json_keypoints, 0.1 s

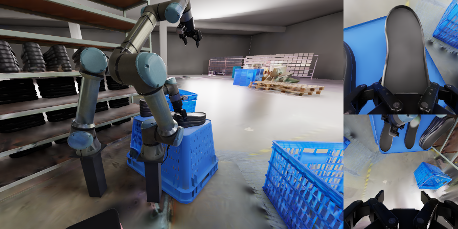R 254 -461 1052, 65 -23 -72, 52 83 20, 87. L 225 -408 541, 19 -29 -94, -84 -55 0, 84. Camera -783 -431 920, 94 10 -32, 10 -99 -1
{"right": {"points": [175.3, -432.6, 1138.4, 225.8, -505.2, 1041.2, 281.7, -416.0, 1063.0]}, "left": {"points": [203.2, -373.3, 653.8, 181.9, -436.7, 541.3, 269.0, -379.5, 540.9]}}

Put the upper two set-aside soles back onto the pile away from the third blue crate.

{"right": {"points": [175.2, -432.6, 1138.7, 225.7, -505.2, 1041.3, 281.7, -416.0, 1063.2]}, "left": {"points": [202.3, -371.3, 648.4, 179.8, -435.9, 536.1, 269.6, -376.6, 535.5]}}
